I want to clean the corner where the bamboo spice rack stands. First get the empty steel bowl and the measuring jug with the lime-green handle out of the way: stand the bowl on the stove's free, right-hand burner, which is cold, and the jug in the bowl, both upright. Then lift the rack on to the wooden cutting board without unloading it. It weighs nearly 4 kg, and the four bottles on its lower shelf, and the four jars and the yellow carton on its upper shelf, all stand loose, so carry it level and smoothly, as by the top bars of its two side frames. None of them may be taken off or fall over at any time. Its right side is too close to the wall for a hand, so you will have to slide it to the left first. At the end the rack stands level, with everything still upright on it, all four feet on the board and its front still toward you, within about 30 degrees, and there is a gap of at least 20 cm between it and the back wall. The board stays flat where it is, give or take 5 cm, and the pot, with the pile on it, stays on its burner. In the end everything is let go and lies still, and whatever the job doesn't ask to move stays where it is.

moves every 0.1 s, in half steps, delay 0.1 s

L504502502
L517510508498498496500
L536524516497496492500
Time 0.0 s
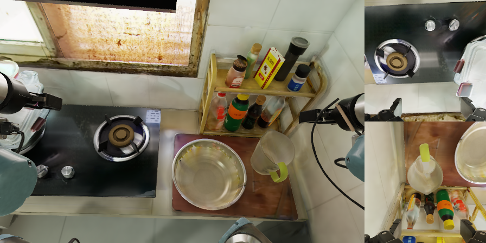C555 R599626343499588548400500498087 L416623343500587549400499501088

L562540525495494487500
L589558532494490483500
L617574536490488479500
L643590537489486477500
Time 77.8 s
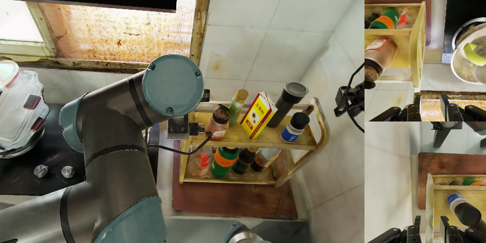C555 R610612339503599513400503501033 L504614348506578562400507501033

hold
hold
hold
hold
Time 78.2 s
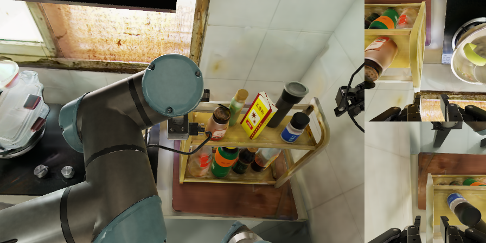C555 R610612339503599513400503501033 L504614348506578562400507501033

hold
hold
hold
hold
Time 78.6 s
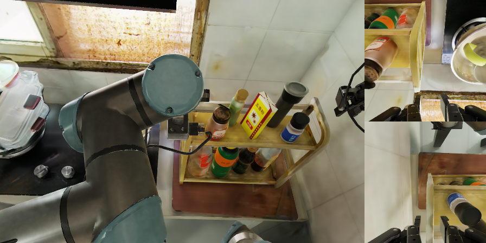C555 R610612339503599513400503501033 L504614348506578562400507501033

hold
hold
hold
hold
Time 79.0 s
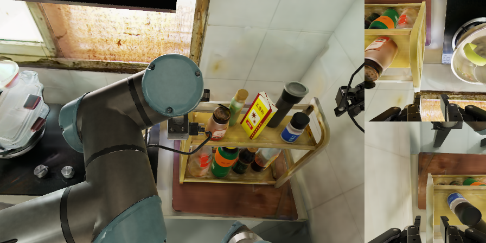C555 R610612339503599513400503502033 L504614348506578562400507501033

done
